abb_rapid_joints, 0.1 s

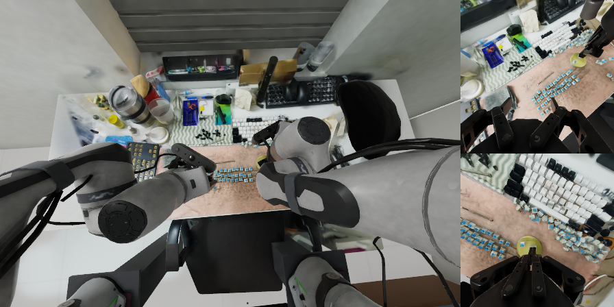R joints 15 22 -1 -147 6 168 -19, 425 -256 41, -1 1 -100, 45 -89 -2, 3. L joints 121 -18 -155 -145 48 190 -52, 398 9 121, 33 -24 -91, -58 -82 1, 88. Camera 320 -65 714, 21 -5 -98, -7 -100 4
T_ROB_R: MoveAbsJ [15.1,21.5,-0.9,-146.6,5.8,167.6,-19.1], vmax, fine, tool0;
T_ROB_R: g_MoveTo 3.1;
T_ROB_L: MoveAbsJ [121.5,-18.5,-155.3,-145.5,48.4,189.5,-51.5], vmax, fine, tool0;
T_ROB_L: g_MoveTo 88.3;

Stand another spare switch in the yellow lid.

T_ROB_R: MoveAbsJ [15.3,23.8,-1.6,-144.8,4.7,168.0,-19.5], vmax, fine, tool0;
T_ROB_R: g_MoveTo 0.3;
T_ROB_L: g_MoveTo 88.4;
